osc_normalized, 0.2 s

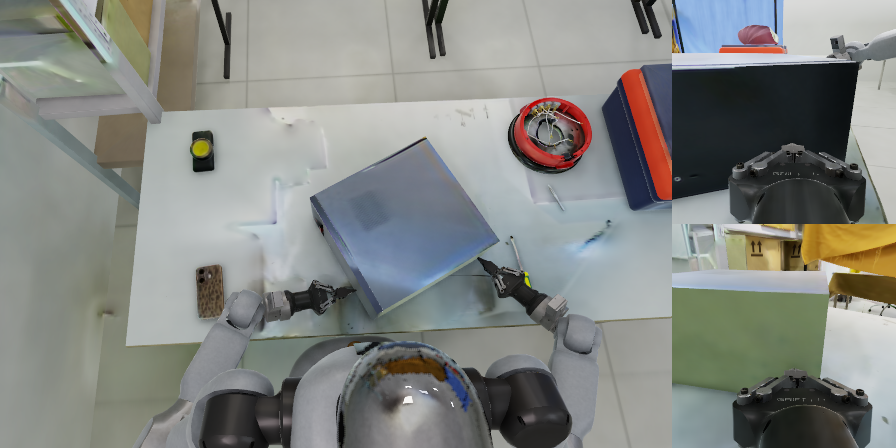R 325 -340 60, 75 58 -31, 61 -79 0, 0. L 257 14 58, 17 -95 -25, -98 -18 0, 0. Camera 65 59 1228, 31 -1 -95, -5 -100 -1

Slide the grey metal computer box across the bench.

[-0.012, -0.009, -0.019, 0.000, 0.000, 0.000, 1.00, -0.016, 0.033, -0.022, 0.000, 0.000, 0.000, 1.00]
